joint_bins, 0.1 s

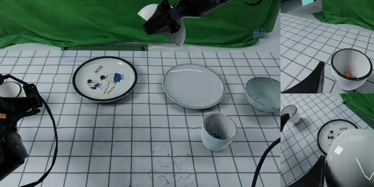R joints 18 113 -107 34 52 -47, 454 -32 252, 33 66 -68, 83 -55 -12, 96. L joints -24 97 -24 -60 -60 20, 358 316 114, 83 45 -33, 47 -88 -1, 98. Camera 20 13 505, 67 0 -74, 1 -100 1

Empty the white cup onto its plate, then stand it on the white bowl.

128 128 128 128 128 128 142 128 128 128 128 128 128 254
